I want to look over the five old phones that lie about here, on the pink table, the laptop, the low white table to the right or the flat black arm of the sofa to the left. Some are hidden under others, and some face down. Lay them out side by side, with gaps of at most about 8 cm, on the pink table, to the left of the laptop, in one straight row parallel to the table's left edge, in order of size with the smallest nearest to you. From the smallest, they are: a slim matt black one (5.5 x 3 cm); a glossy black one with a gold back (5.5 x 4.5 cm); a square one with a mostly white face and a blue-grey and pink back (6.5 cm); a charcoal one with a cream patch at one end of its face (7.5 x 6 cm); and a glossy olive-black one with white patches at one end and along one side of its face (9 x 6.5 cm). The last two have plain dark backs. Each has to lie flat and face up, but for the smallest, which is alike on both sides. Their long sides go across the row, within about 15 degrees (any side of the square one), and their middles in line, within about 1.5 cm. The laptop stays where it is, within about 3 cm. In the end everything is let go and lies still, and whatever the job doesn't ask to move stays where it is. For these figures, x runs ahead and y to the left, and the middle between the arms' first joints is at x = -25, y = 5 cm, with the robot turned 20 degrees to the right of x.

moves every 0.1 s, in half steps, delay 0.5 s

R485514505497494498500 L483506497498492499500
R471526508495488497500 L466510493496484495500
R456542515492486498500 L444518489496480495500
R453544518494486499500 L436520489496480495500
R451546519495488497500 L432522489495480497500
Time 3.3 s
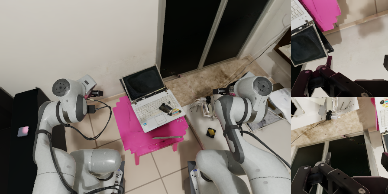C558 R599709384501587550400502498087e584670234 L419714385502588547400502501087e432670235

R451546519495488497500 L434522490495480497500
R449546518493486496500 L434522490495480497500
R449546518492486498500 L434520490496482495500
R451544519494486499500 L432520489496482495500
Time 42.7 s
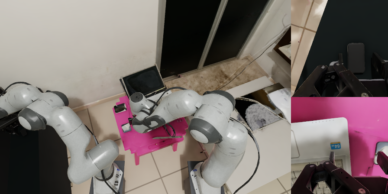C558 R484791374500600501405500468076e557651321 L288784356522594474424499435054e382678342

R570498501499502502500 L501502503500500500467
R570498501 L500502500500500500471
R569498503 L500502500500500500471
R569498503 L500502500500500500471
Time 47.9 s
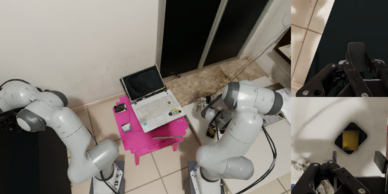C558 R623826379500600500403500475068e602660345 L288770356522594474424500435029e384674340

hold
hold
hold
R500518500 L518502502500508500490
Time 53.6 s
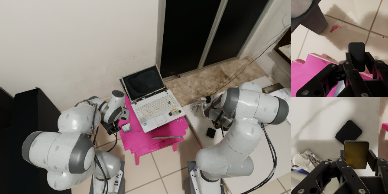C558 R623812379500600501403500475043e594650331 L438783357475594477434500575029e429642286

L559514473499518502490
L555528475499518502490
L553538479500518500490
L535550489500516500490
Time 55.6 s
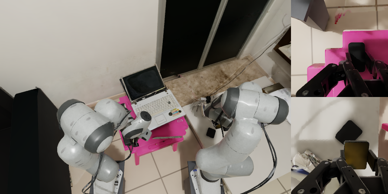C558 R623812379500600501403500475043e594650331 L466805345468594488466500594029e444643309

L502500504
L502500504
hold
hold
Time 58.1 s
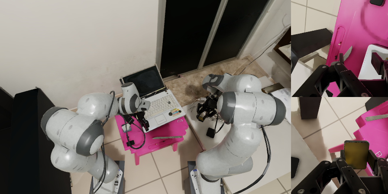C558 R586787380460581457408468524043e589648327 L492779360527589463446546571052e435642303

R446460504475518513490 L541472525487482471500
R450462502475518513490 L537476523487482471500
R454464502475516513490 L537478520489480472500
R457468502475516513490 L533478518488480474506
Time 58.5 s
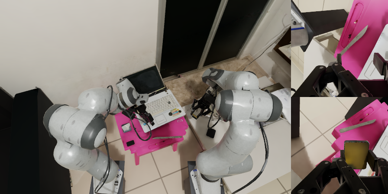C558 R572777381444566450418464544043e589649331 L503771366551577461448564557059e437642308

R460470501475518513490 L533478515488482474506
R464474501475518513490 L530482516488482474507
R466476498475518513490 L530484516489482472500
R467480496475516513490 L528486512489482472500
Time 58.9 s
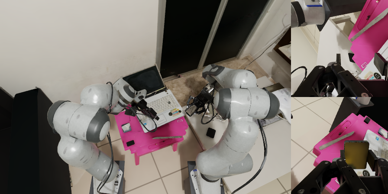C558 R560769382432551448428465560043e588651334 L511765371570561462455578544060e438643313

R467484496475516513490 L526488511488480474500
R470486496475518513490 L525490509488480474500
R474486496474518515490 L525490506489480472500
R476488493474518515490 L521494504488482474506
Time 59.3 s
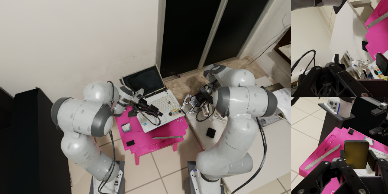C558 R552763383420534450440470574043e589653337 L518761375584543468466589531067e440645317

R477492495477516511490 L518496504490484478506
R484496495486510508490 L514496504495490485505
R490494494490506505490 L511498502496492491500
R491494495490506505490 L512498500496492491500
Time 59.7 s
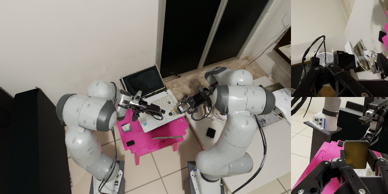C558 R545760382412517456453478586043e589655340 L523759377595523477480596518068e443646323

R488498493488506504490 L513498498496492491500
R486500492493502503490 L513502498499496494500
R485498493 L512500500
R490498494 L511498502
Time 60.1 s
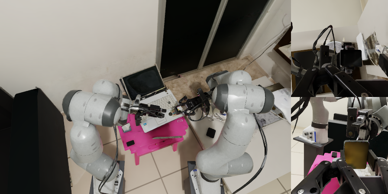C558 R541758382407505464463487592043e590656342 L526758377598509485493599511074e446649328

R494500494 L506502501
R498500496
hold
R500498496
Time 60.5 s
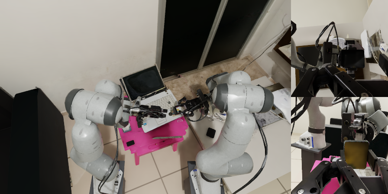C558 R539758381406500467467490594043e590657343 L528758377599504488497600509074e447650330

hold
hold
hold
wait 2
L519498507
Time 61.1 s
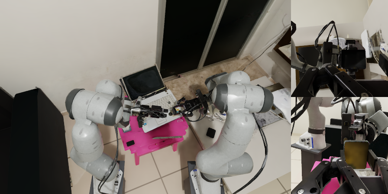C558 R538758381406500467467490594043e590657343 L529758377599504489497600509074e447650330

L537496516503500499500
L545498518
L535500515
L521500511
L519500507
L510502504499500502460
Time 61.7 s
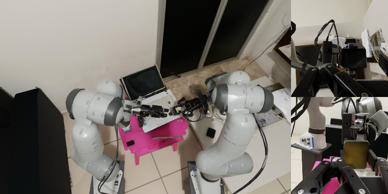C558 R538758380406501466466491594043e590657343 L530758378599504489497600509074e448650330

L504500500499500502460
L500498500500500500460
L500498500500500500460
L498500499500500500460
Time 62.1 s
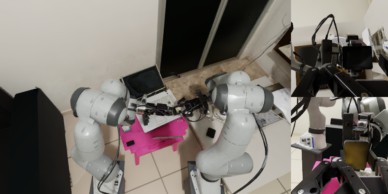C558 R538758380406501466466491594043e590657343 L538757381599504489497599510074e451651331

L498500499500500500460
L498500499500500500460
hold
hold
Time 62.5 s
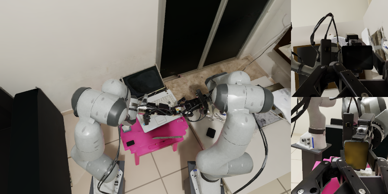C558 R538758380406500466466491594043e590657343 L539757381599504489497599510055e451651331

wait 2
R502500501500502500521
R502500501500502500521
R502500501500500500521
R501500503500500500514
R521502508502498497505 L477496502498500503490
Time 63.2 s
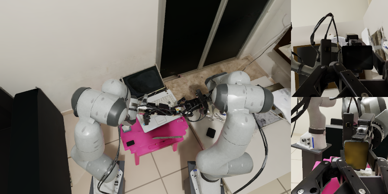C558 R538758380406500466466491594043e590657343 L539757381599504489497599510055e451651331

R544504516 L453498504496500507490
R563514516507496488500 L432504500491498518490
R565526509512492484500 L433512491488498528490
R555538503516490482500 L438518483488498535490
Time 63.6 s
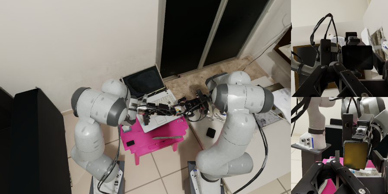C558 R538758380406500467467491594059e590657343 L539758381599505489496599510055e451651331

R549542500515492483500 L437518480487498532490
R553550495513492482500 L436524477486498531490
R551550494513492482500 L439526477486498531490
R549548497515492483500 L440526479487498532490
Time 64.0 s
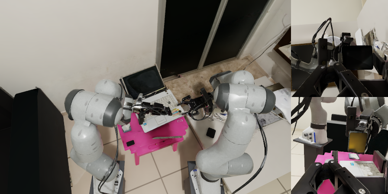C558 R546759383406505466466490593064e592657343 L530758382599510489490599507055e447649329

R550550495515492483500 L441524478487498532490
R551550494514492481500 L439526477486498534490
R550550495514492481500 L439526477486500531490
R547548496515490483505 L439526477486500531490
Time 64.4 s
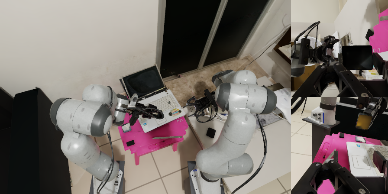C558 R557767383410521462458485590064e593657343 L517763378594533489467594497055e439644317

R548550494515490483505 L438526476486498531490
R550552495513492482506 L439524477486498534490
R548550494514492481500 L440524475487498532490
R547548492516492482500 L438526478487498532490
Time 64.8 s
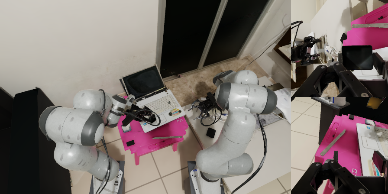C558 R569779382417539460450481584064e594658344 L503769372582555485443581487055e434642307

R549548493516492482500 L439526477487498532490
R549548493513492482500 L439526477486498534490
R550548495513492482500 L439526477486498534490
R547550496515492483500 L440532479486498534490
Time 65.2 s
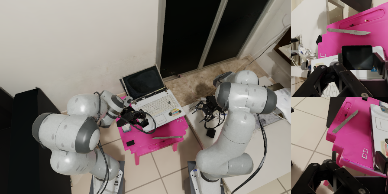C558 R579789381426553460442479579070e594658344 L490775367567571479426564478055e431642301

R548552494516492482500 L442536480487498532490
R549550493514492481500 L449546483487500532490
R548550494514492481500 L456552484487498532490
R548548494513492482505 L472560492487498532490
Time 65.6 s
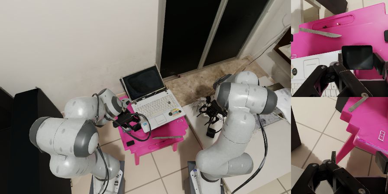C558 R590799380436566462435479573071e594658344 L477781362549583473414542472055e430642298

R548548494513492482505 L482564498487498532490
R544542497516490482505 L495560504491500518490
R540540496516490482500 L501550506
R533538497516492482500 L501530503
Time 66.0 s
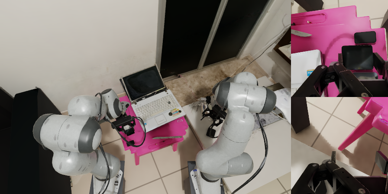C558 R600809380447578467429480567071e594659345 L466789358529589465407518468055e433642303

R530538497513494482500 L500520500
R529534499513494482500 L503516502
R527532498515492483500 L503520502
R523530498516492482500 L503514502500500500514
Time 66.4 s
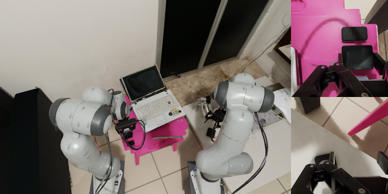C558 R609817379458586472423483561076e594660347 L462800356514590458406499467055e439644317

R518530497516492482500 L503506502500500500514
R516526501516492482500 L503498502500498500514
R516526501516492482500 L503498502500498500508
R514524499516492482505 L503486499
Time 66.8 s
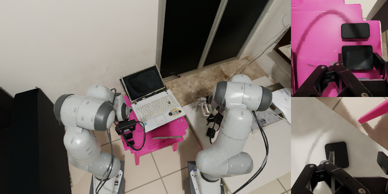C558 R616825379473594480417488555077e594662349 L462806356515590459406500467055e441646322

R511524497515492483505 L503472499
R506522499513494487500 L500460500
R504522500510496487500 L498458499
R502516501506498494500 L497462498
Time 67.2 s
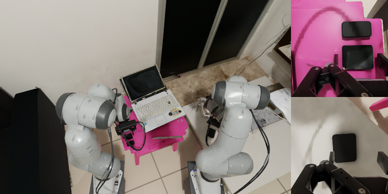C558 R620830379485598488413492549077e593664351 L462807357514590459406500467068e441647324

R499512502 L498466499
R501504503 L497470501
R498504503 L498478499
R497504501 L498482499
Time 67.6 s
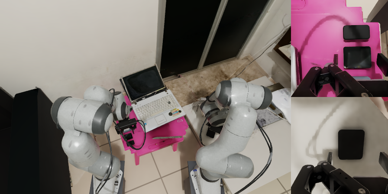C558 R623835378498600499410499543082e600668354 L463801357515590459406500466069e439645318

R500504500 L498486499
R502504501 L497484501
R502504501 L497486501
R502506501 L497484501
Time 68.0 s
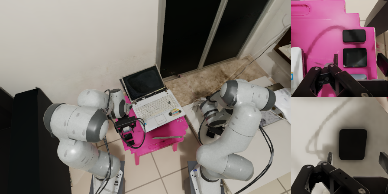C558 R623836378500600501410499543082e605670354 L463794357515590459406500466069e437643310

L498490499
L498494499
hold
hold
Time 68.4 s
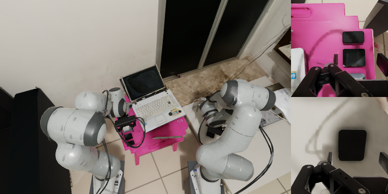C558 R622837378499600501410499543082e605670355 L463792357515590459406500466069e436642307

hold
hold
hold
hold
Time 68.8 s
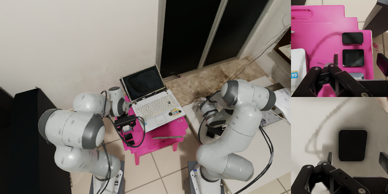C558 R623837378500600501410499543082e606671355 L463789357515590459406500466069e435642305

hold
R500524500
R498548499
R501558498
R504548500
R500526504
R498518503
R499510502500500500460
R501502503500500500460
R500498500500500500460
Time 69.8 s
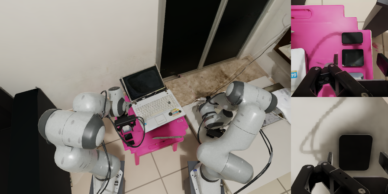C558 R622846378500600500410500543082e615680358 L462789357515590459406500466069e435642305

R500498500500500500460
R500500500500500500460
R500500500500500500460
R500500500500500500460
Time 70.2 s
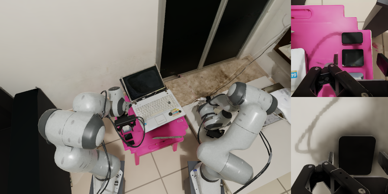C558 R622850378500600500410500543074e619684359 L462789357515590459406500466069e435642305

R499500497
hold
hold
hold
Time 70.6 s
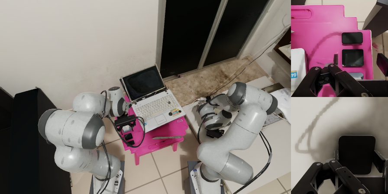C558 R622850378500600501410499543062e619684359 L462789357515590459406500466069e435642305

R500486500
R500472500
R499442502
R497422501
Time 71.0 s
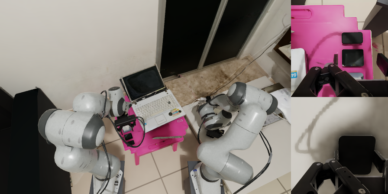C558 R622850378500600501410500543062e618684359 L462789357515590459406500466069e435642305

R496400500
R496390500
R496386500
R497386498
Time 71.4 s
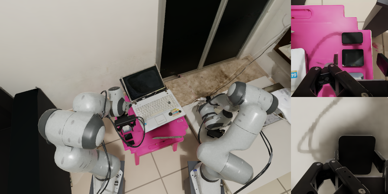C558 R623846378500600501410499543062e615680357 L462789357515590459406500466069e435642305

R501434494
R500480496
R506510499
R503506507
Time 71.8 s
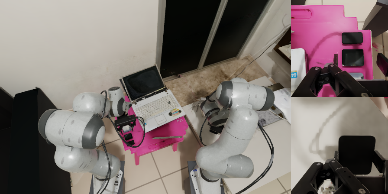C558 R623826379500600501410499543062e596662348 L462789357515590459406500466069e435642305

R499496509
R500496504
hold
hold
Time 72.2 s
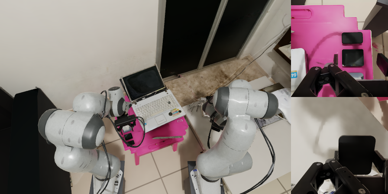C558 R622815377500600500410500543062e588652335 L462789357515590459406500466069e435642305

R482490503504496509490 L512492507498496492500
R465480504508492517490 L525486513495490485500
R449466503512490522490 L533480518495488481500
R444462499511490521490 L534480517495488481500
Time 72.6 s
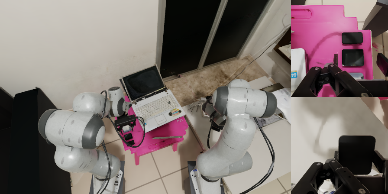C558 R622815378500600501410500543062e588652335 L462789357515590459406500466069e435642305

R437464499510490522490 L538478519495488481500
R440464503511490521490 L538476519495488481500
R443464500511490521490 L539478521494488482504
R439462500511490521490 L540478520494486482500
R438462502510492522490 L539478521495486481505
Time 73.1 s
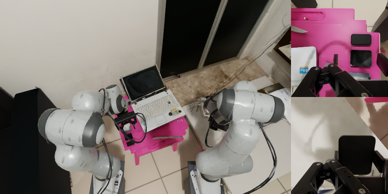C558 R615810379488599506408487537062e590649329 L467786359526587458409508460069e434642306

R442464502511492521490 L540476520495488481500
R442464502511490521490 L538476519495488481500
R442464499511490521490 L539476521494488482500
R439464500508490521490 L539478521495488481500
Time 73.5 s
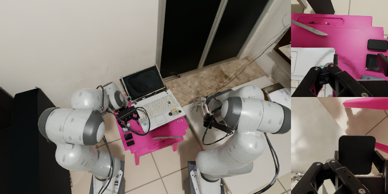C558 R604803379474596511409472530062e590645319 L474782363539582458414516452069e434642307

R441464501509490520490 L539478521497488482500
R441462501511490521490 L537478520497486482500
R442462499511492521490 L535478519494486482500
R442464499510492522490 L533480518495488481500
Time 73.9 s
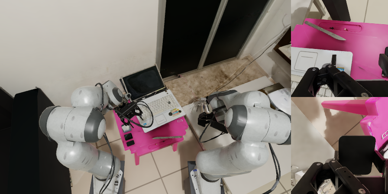C558 R589794380456588516413454519062e590643308 L482776367555573459422526442074e434642309

R440466503509490520490 L532482520495488481500
R440464503509490520490 L531482519495486481505
R442462502509492520490 L531482519496486483505
R442462502510492522490 L527484517496488483505
